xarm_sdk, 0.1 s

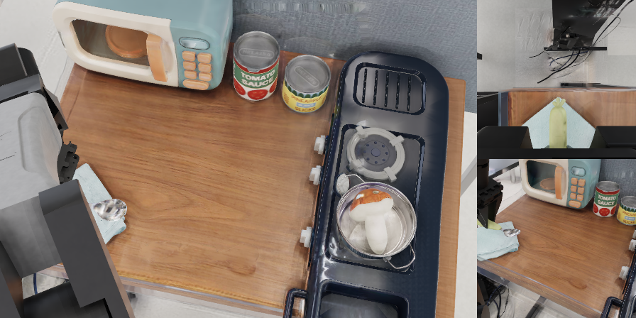R 254 178 54, 2 34 -94, 100 -4 0, 18. Camera -26 -103 822, 44 7 -90, 17 -99 0
arm.set_servo_cartesian([253.8, 178.2, 54.2, 179.8, -19.9, 87.9])
arm.set_gripper_position(212)

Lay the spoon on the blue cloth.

arm.set_servo_cartesian([251.9, 179.4, 34.6, 180.7, -19.5, 87.7])
arm.set_gripper_position(157)
